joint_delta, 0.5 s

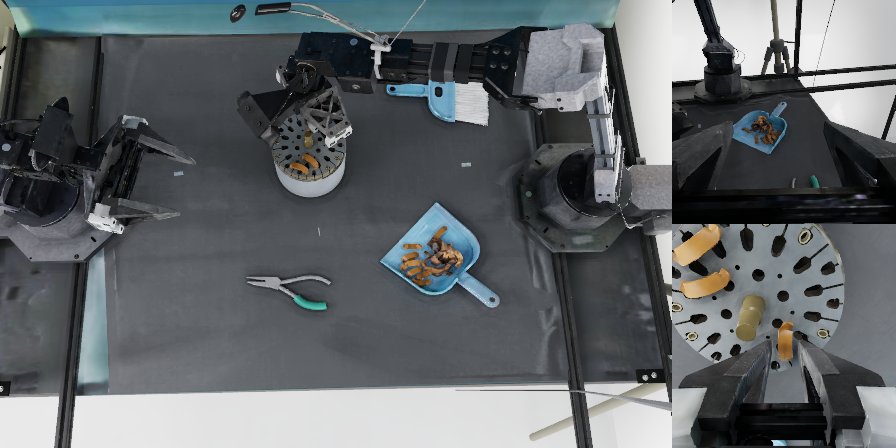R joints -14 29 -15 1 76 -49, 120 8 114, 0 0 -100, 83 56 0, 19. L joints -12 -55 70 2 -13 -2, -61 186 297, -21 -98 -3, -98 21 1, 67. Camera -319 -11 993, 28 -2 -96, -2 -100 1

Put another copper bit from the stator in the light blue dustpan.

R502485475499541499481
